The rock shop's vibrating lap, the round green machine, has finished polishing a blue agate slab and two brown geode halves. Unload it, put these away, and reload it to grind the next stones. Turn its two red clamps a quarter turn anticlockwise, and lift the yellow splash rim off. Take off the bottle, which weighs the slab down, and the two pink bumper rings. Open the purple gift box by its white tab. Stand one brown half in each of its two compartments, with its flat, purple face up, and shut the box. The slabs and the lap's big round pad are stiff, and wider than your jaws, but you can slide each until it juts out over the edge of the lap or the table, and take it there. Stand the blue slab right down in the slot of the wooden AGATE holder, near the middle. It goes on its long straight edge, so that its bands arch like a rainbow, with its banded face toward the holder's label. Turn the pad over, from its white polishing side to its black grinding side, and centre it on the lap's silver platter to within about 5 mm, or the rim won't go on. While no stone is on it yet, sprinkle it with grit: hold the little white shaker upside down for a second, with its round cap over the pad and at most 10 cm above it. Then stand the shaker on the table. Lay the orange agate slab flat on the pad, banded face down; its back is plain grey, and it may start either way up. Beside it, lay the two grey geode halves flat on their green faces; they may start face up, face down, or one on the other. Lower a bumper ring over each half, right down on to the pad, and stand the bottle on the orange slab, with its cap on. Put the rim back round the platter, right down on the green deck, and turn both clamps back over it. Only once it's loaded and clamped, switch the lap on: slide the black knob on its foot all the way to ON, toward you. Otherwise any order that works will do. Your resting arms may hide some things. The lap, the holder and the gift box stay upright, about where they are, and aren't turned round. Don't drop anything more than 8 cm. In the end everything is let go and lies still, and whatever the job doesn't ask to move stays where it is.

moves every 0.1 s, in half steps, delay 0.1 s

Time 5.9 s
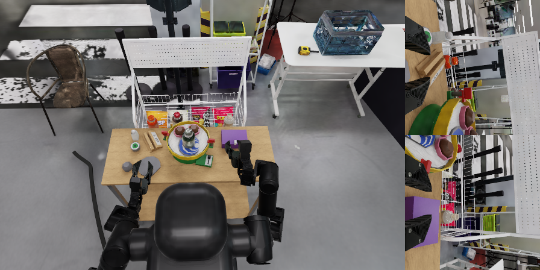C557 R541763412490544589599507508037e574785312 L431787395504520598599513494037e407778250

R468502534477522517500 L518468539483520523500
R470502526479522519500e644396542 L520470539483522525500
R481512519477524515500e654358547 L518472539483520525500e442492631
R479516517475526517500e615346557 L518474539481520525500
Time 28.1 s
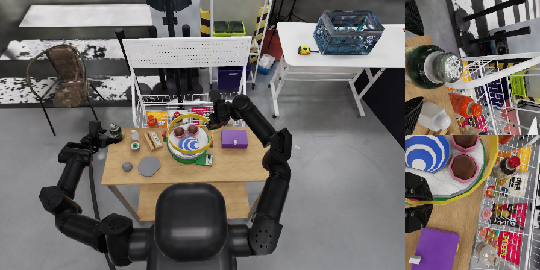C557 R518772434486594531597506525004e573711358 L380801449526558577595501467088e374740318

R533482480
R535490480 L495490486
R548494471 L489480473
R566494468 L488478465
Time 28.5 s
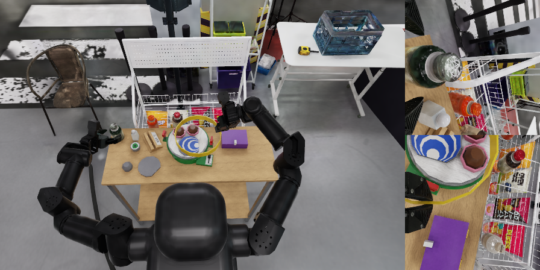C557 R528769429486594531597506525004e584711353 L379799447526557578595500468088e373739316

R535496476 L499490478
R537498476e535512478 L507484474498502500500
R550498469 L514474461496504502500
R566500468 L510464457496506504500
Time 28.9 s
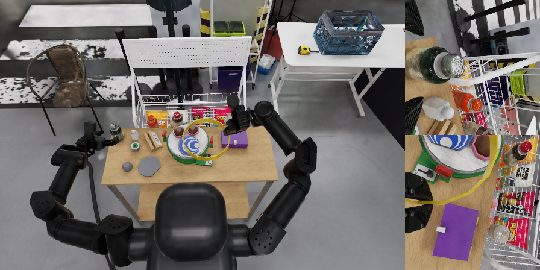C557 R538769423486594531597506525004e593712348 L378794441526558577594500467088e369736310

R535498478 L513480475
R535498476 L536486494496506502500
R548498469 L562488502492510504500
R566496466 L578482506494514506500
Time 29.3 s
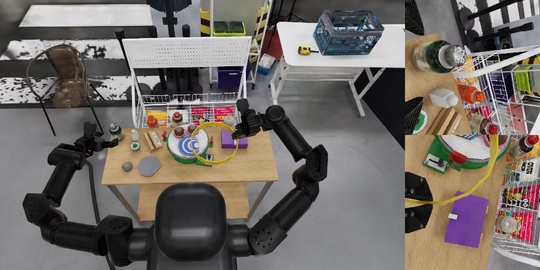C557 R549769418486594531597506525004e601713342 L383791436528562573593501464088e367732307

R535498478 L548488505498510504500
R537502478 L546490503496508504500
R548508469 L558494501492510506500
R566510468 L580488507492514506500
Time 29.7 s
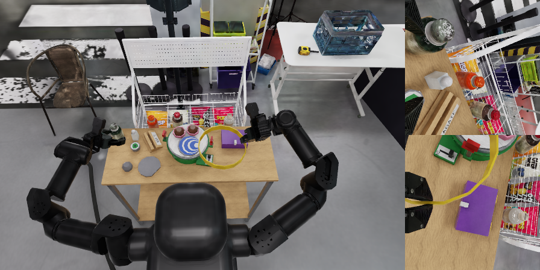C557 R559769412486594531597506525004e607714335 L394788437530566568590503458088e369732311

R535506480 L548494503494508504500
R529520482 L548492505496508504500
R535536476 L558496503492510508500
R550546471 L580492505492514506500e527512546
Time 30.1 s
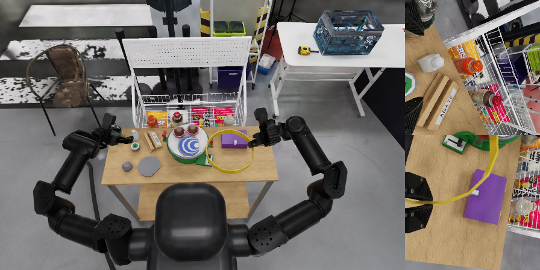C557 R568773408486594531597506525004e613716328 L405787437532571563587503451088e371732317

R525526481 L546494503496510504500e516512527
R515536487 L544496501496508504500
R515554489 L556500499492510506500
R523568483e516510471 L578492504492514506500
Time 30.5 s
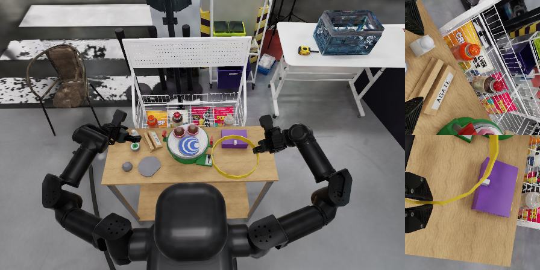C557 R574782405486594531597506525004e616719323 L416786438534575557583504445088e376733324

R509538490e509500480 L544496504494508504500
R509540490 L542496504494506504500
R510554495 L552500503492508506500
R517572485 L578494504492514506500
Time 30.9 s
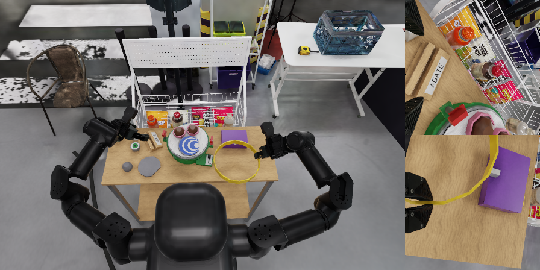C557 R577792403486594532597506525004e618721319 L428785438535579550579504439088e381732332

R507544488 L540498502496508504500
R505534490 L542496502496506504500
R504538498 L556498501492508508500
R506550492 L580494505492514506500
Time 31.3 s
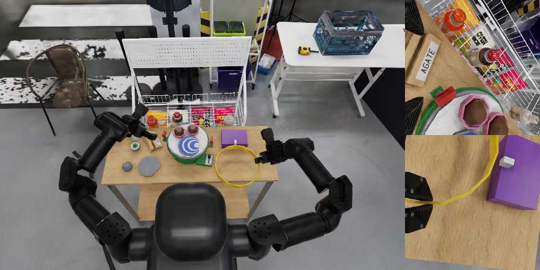C557 R579802402486594531597506525004e619723316 L439784438535583544575503434088e388730339

R500540494 L568496506490512505500
R500528494 L564498504490512507500
R498520498 L562496504492510508500
R498512498 L538498504496506506500
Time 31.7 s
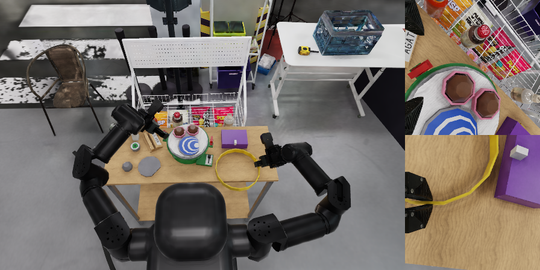C557 R580810401486594531597506525004e619725316 L455783439535587535568502427088e399726348

R498506500 L530498504496504504500
R496504502 L530500504496504504500
R496504500 L534498502496506504500
L522500501496504502500e523474511
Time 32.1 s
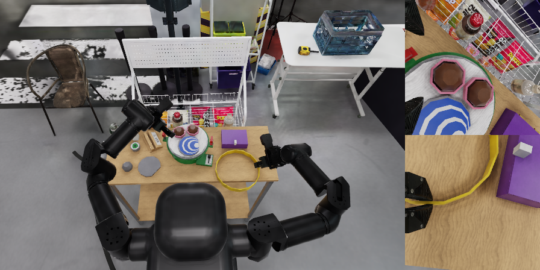C557 R580812401486594531597506525004e619725316 L462782439534589530565501424088e406723352

R498500500 L518500503498502502500e518476509
R498500502 L512498507498502504500
R498502500 L516500501
L514500503500502502500
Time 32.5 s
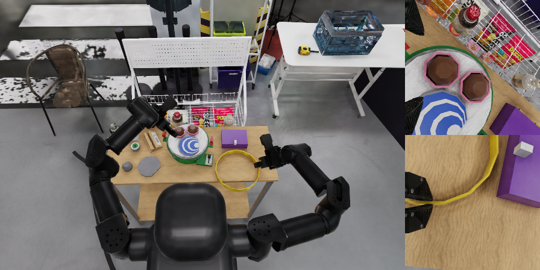C557 R580812401486594531597506525004e619725316 L466782439534590527563500422088e410719354

R498502500 L512500503498502502500
L514500501
L506500502
L502500502
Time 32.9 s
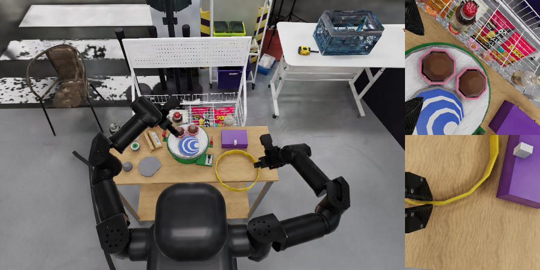C557 R580812401486594531597506525004e619725316 L469782439533591526562500422088e413718355

hold
hold
hold
R500502498500500500521 L508524504500504500495
R500502498500500500521 L514548509500506500495
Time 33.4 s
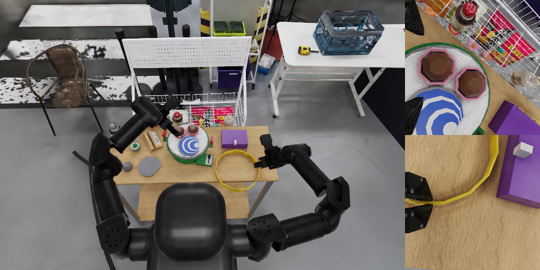C557 R580813401486594531597506525005e619725315 L469782440533591526562500421088e413719356

R502482494500500500517 L516560507
R507468490500500500508 L514550509
R508472496 L510528507
R506476496 L502516502
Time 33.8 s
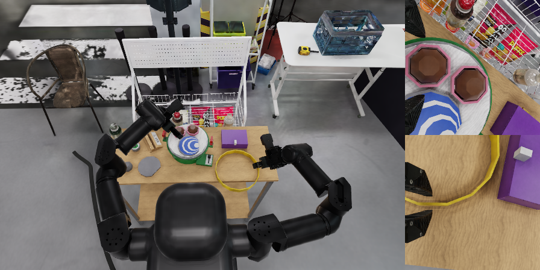C557 R580810400486594531597506525024e620724314 L472791441534591525560500420083e416722357

R504474492 L502510502
R506472496 L502510502
R504478496 L502510500
R504482496 L500508500
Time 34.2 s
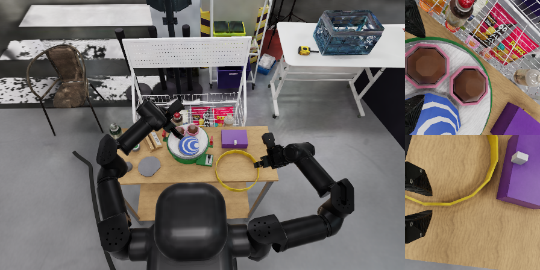C557 R580805398486594531597506525024e621723313 L472792442534591525560500420083e417723357

R504482496 L502508500
R506482496 L502508500
R506482498 L502510500
R504488498 L500508502
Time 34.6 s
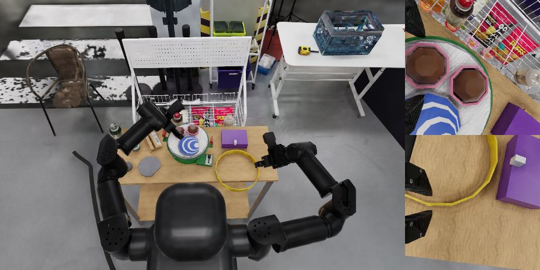C557 R581802397486594531596506525024e621722312 L473793442534591525560500420083e418723357

R502492500 L500506500
R502496500 L502504498
R502496500 L502504498
R502496500 L502504498
R504496500
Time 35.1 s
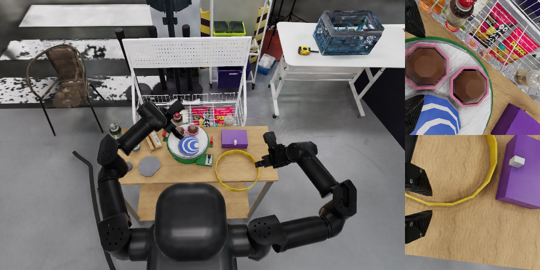C557 R581801397486594531597506525024e621722312 L473794442534591525560500420083e418724357

R502498500
hold
hold
hold
R500500500500500500540 L500500500500500500478
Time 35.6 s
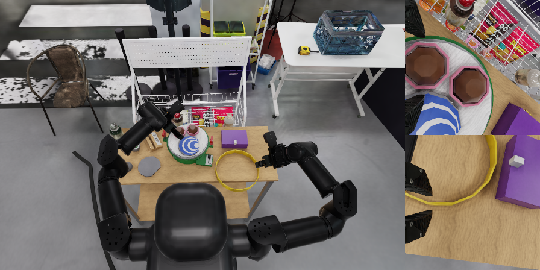C557 R581801397486594531597506525024e621722311 L473794442534591525560500420083e418724357

R500500500500500500540 L500500500500500500478
R500500500500500500540 L500500500500500500482
R500500500500500500532 L500500500500500500493
R500500500500500500521 L500502500500500500494
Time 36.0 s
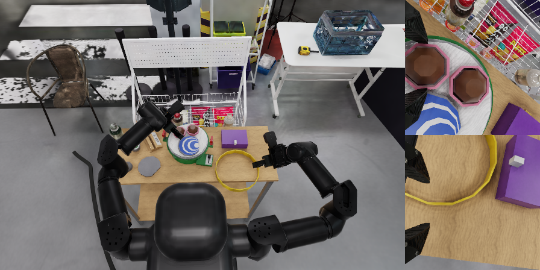C557 R581801397486594531597506525067e621722311 L473794442534591525560500420067e418724357

R500500500500500500512 L500502500500500500494
L500502500500500500494
L500500500500500500504
hold
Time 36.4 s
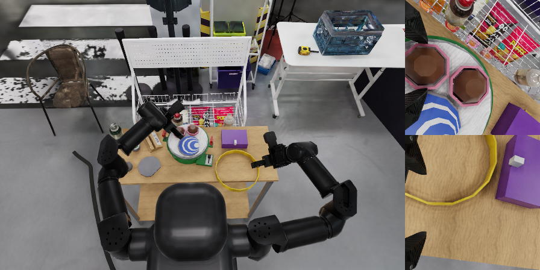C557 R581801397486594531597506525084e621722311 L473794442534591525560500420067e418723357

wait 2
L498474500
L498446500
L501426490
L501426476
L499442478
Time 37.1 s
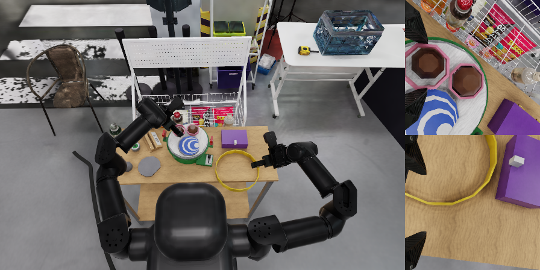C557 R581801397486594531597506525084e621722312 L473785440533591525560499420067e416720357

R483492509502498500500 L498458464
R467484516504496500500 L497472442
R455482521504494500500 L498476432
R448478525504494500500 L500482430e453504479
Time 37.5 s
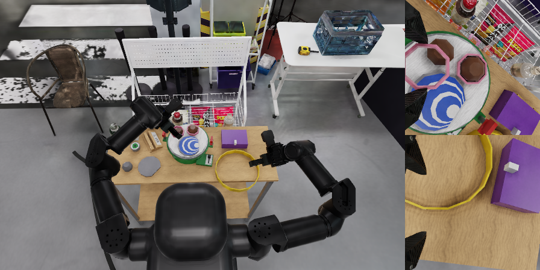C557 R577799399486594532596506527084e620722314 L472778430533591525561500421067e410718354

R442474531504494500500 L496484432e455502477
R442472535506494502500 L486482437
R465482522 L494488460
R465484522502498500500 L494494460
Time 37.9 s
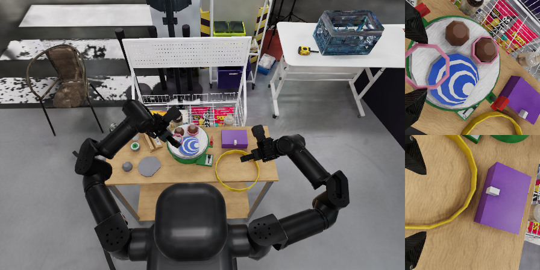C557 R566794404483592534595505532084e617722321 L471775417533591525560500420067e402721350

R450480529504496500500 L489494441e461496476
R436476532504492502500 L484492437
R467486522 L490494463
R463486522504498500500 L490500461
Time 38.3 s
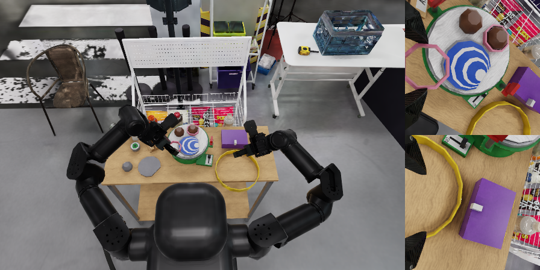C557 R556790409481591536594505535084e613722328 L469775406534591525560500420067e395721346

R450484527504496500500 L487502441e452476463
R434480530504492500500 L482506435e446468455
R465488522 L488500461
R463490522504498500500e476512527 L490522471
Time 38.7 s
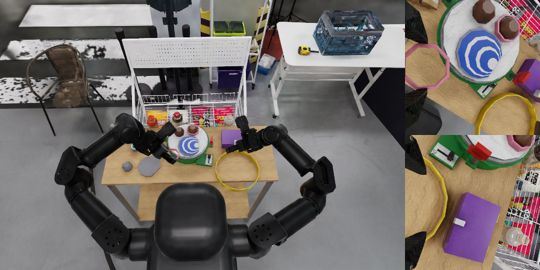C557 R546786414480590538592504539084e608722334 L467776395534591525560499420067e387718340

R450488529504496502500e468514534 L490540469
R432488530504492504500 L486552463e468510466
R463492522 L493532476e479494477
R461492522502498500500 L494534496
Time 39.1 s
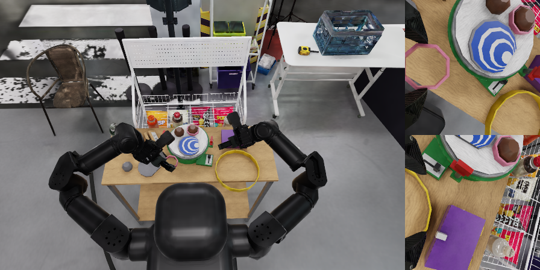C557 R536784419478589540591504542084e602724340 L465784389534591525560499420067e382721335

R448492531504496500500 L495550514
R432492532504494500500 L493568510
R461496522 L496542504
R461500524502496500500 L498540508
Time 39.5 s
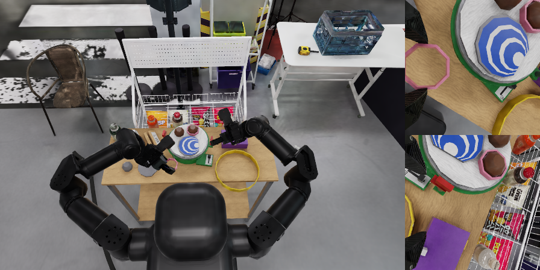C557 R525782424476588541589503545084e595723347 L464794390534591525560500420067e382724334

R450502531504496500500 L497552518
R432502530504494502500 L497568514
R461502520 L497542510
R463504520502498500500 L498532506
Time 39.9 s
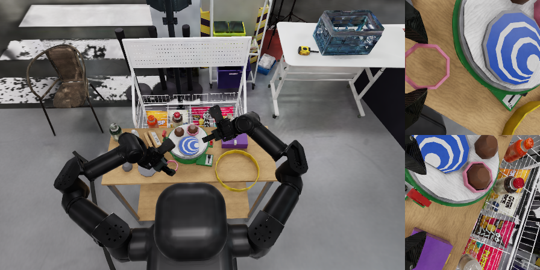C557 R515782429474587543588502548084e587723352 L464805393534591525560500420067e382729334

R448504531504496500500 L499534510
R434504528504494502500 L500542504
R461504522 L500528504
R471504518502498500500 L498518502
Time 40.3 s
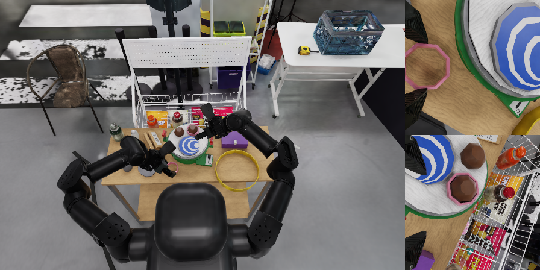C557 R505782434473585545586501551084e579723356 L464812394534591525560500420067e383732334

R471504520 L498514504
R467504514500496500500e467508512 L498514502
R475504513e473510509 L500512502
R479504509500500502500 L500508500
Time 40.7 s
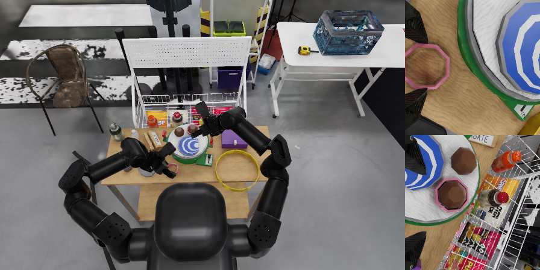C557 R499783438472585545585500553084e573724358 L463815395534591525560500420067e383733334

R485504509 L500506502
R486504507500498500500 L500506502
R486504507 L500506502
R488504507 L498506502
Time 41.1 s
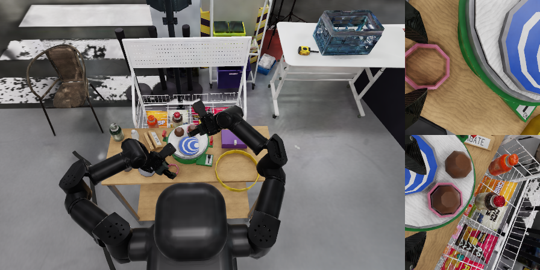C557 R496783439471584545584500554084e570724359 L464817395534591525560500420067e383734334

R488504507502500500500 L498504502
R492502506 L498504502
R496504500 L498504500
R496504498 L496504500
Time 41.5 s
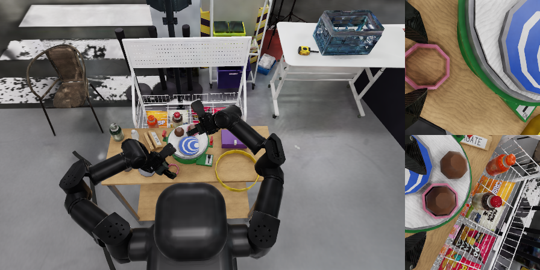C557 R494783441471584546584499554084e569724359 L464817395534591525560500420067e383734334

R496504498 L496504500
R496504498 L496504500
R496504498 L496504500
R498504498 L496504500
L496504500
L496504500
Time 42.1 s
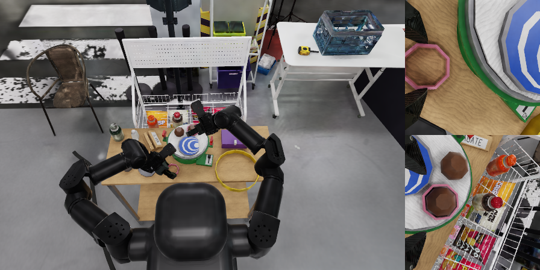C557 R494783441471584546584500554084e568724359 L464817395534590525560500420067e383734334

L496504500
L496504500
R494514508498492500500 L496504500500500500515
R487526515498486502500 L496502500500500500515
R491534520500492500500 L490484495500500500512
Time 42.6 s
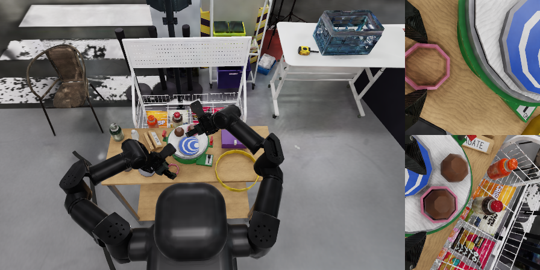C557 R492785441468584544581501558084e567724360 L464818395534591525560500420073e383734334

R495534522500496500500 L488468493500500500505
R495524512 L492470500
R501516510 L494474500
R499512510 L490474495
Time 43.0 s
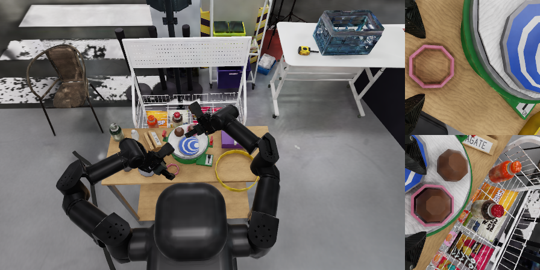C557 R490791444466584543579501561084e563724360 L462814393534591525560499420082e382733332

R498514508 L490472499
R500512508 L494476500
R502510506 L496480500
R502508506 L494482500
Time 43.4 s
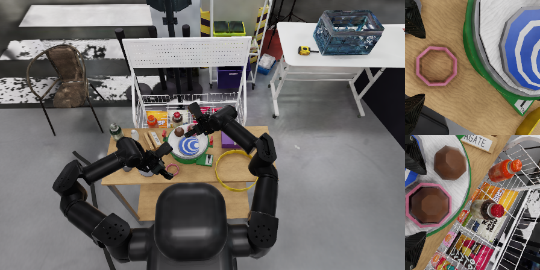C557 R489793445466584543579501561084e562725361 L460810392534591525560499420082e380731331

R502508506 L494482500
R502508506 L494480500
R502508504 L496484502
R502504504 L498490502
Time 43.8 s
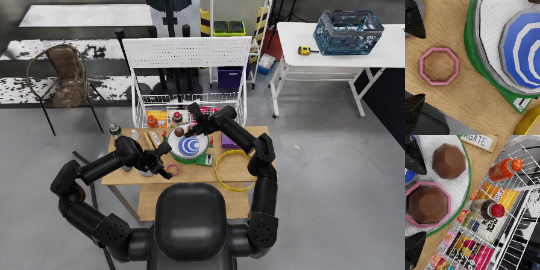C557 R489794446466584543579501561084e561725361 L459807391534591525560499420082e379730330

R504502502 L500494502
R504500502 L500494502
R504500502 L500494504
R504500502 L500494504
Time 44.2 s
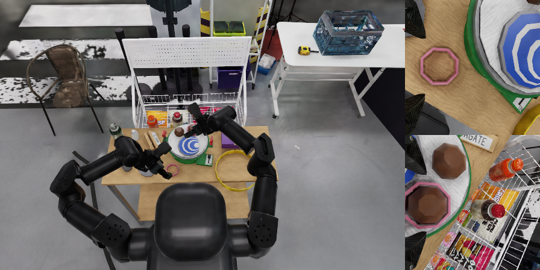C557 R488795446466584543579501561084e560726361 L459807391534591525560499420082e379729330

R504500502 L500496502
R504500502
hold
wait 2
R502500502500500500478 L500500500500500500488
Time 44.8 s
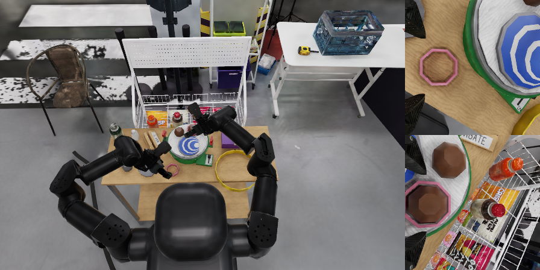C557 R489795446466584543579501561084e560726361 L459806392534591525560500420082e379729330

R500500502500500500478 L500500500500500500488
R500500500500500500482 L500500500500500500491
R498500500500500500492
R498500498500500500494
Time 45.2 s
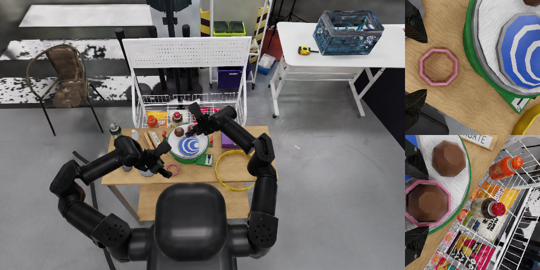C557 R489795447466584543580501561068e560726361 L459806392534591525560500420070e379729330

R498500498500500500494
R498500498500500500494
R498472500500500500505
R498444500
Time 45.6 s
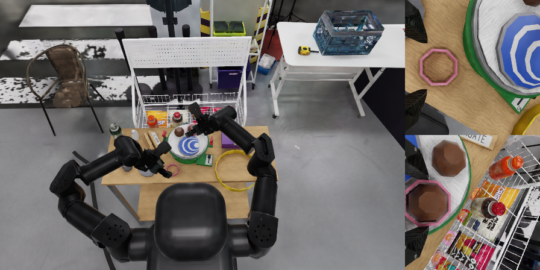C557 R489794446467584543580501560068e561725361 L459806392534591525560500420070e379729330

R500424492
R503428478
R503444478
R502462462
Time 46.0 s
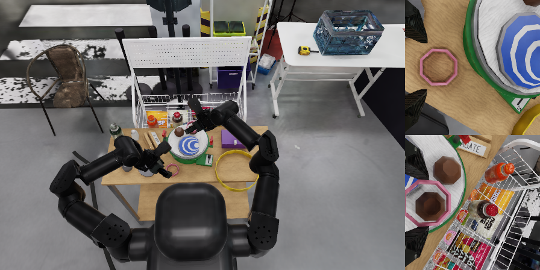C557 R489782443467584543580501560068e563721361 L459806392534591525560500420070e379729330

R505474440
R506480430
R500488458
R502492458
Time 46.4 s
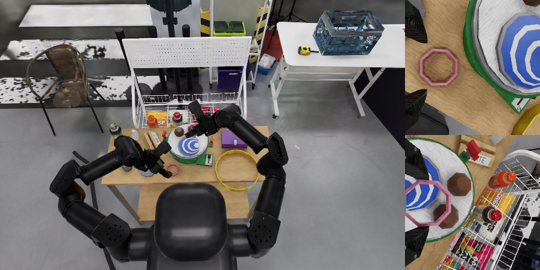C557 R490776433467584543580501560068e571722359 L459806392534591525560500420070e379729330

R507494440
R510494428
R503496454
R504498456e521520489
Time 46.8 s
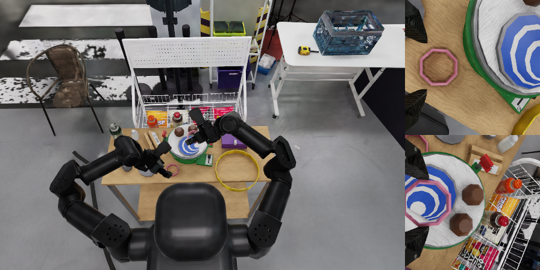C557 R492775421467584543580501560068e578725356 L459806392534591525560500420070e379729330

R508500438
R508502426
R505500454
R504502456
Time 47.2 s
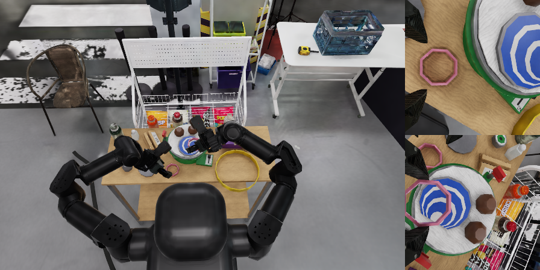C557 R493775410467584543580501560068e585729353 L459806392534591525560500420070e379729330

R509504440
R510506426
R505504454
R504522460 L501482516
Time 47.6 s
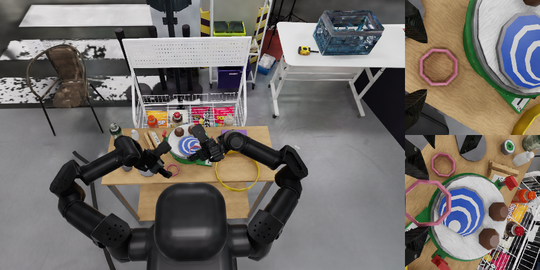C557 R495775399467584543580501560068e590731349 L459806392534591525560500420070e379729331

R509540452 L504466530502500498500
R509550442 L510456541
R506556462 L507456544
R505564480 L511450551502498498500
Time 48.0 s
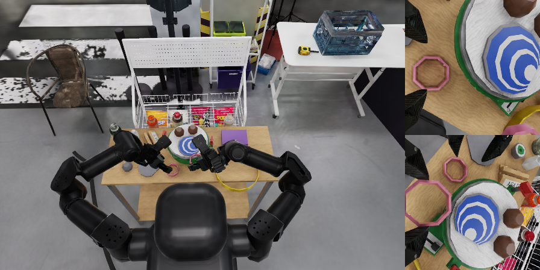C557 R496783391467584543580501560068e594736345 L460800397535590526560500420070e381726333

R505570486 L509446557
R503550488 L506464538502498498500
R502550492 L506466542
R502560500 L507464550502500496500
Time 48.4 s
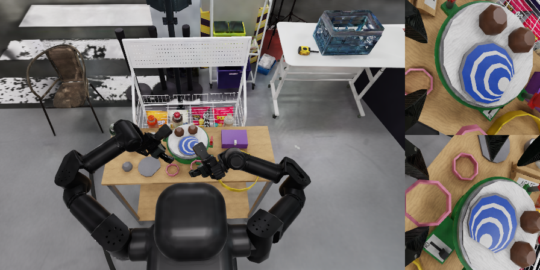C557 R497794389467584543580501560068e595742342 L462791406536589527560500420070e386722338

R504572498 L511454561
R506550500 L506470542
R504542498 L509480547502498498500
R504544502 L509486559e531476524
